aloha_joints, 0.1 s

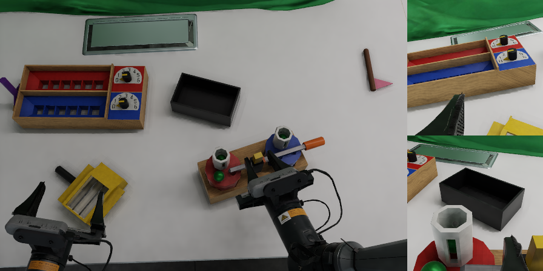R joints 73 90 -20 68 -63 -23, 240 -76 130, 91 28 -30, 29 -96 0, 40. L joints -5 2 0 -3 15 12, 180 272 165, 96 -13 -23, -17 -97 -16, 100. Camera -13 15 858, 39 2 -92, -4 -100 -4
[-0.081, 0.035, 0.000, -0.059, 0.263, 0.211, 1.00, 1.271, 1.579, -0.353, 1.191, -1.103, -0.409, 0.40]

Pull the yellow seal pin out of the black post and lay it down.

[-0.081, 0.035, 0.000, -0.059, 0.263, 0.211, 1.00, 1.266, 1.580, -0.355, 1.187, -1.091, -0.402, 0.40]
